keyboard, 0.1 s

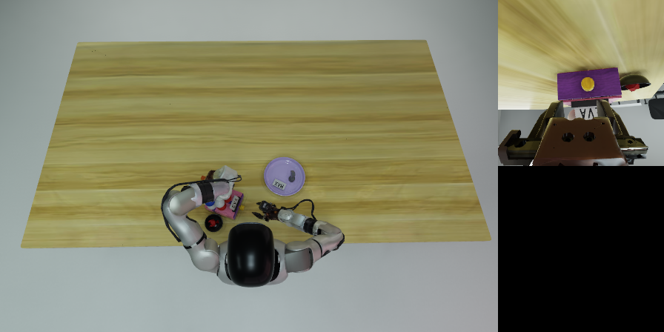R 12 1154 238, -77 54 33, -44 -7 -90, 38. L -166 928 292, -47 86 18, 37 1 93, 13. Camera 1230, -2 93 36, 100 2 0

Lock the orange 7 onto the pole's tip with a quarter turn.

L> f4 x13
